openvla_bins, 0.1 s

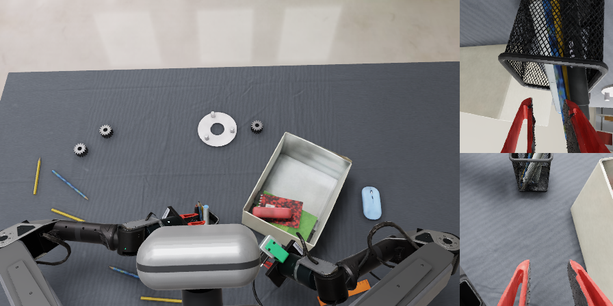R 100 272 1010, -50 -4 87, 62 -72 32, 30. L -93 191 1101, 62 -7 79, -65 -60 46, 21. Camera 1208, 0 -43 -90

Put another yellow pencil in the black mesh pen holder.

128 128 128 128 128 128 86 122 127 116 127 128 128 89
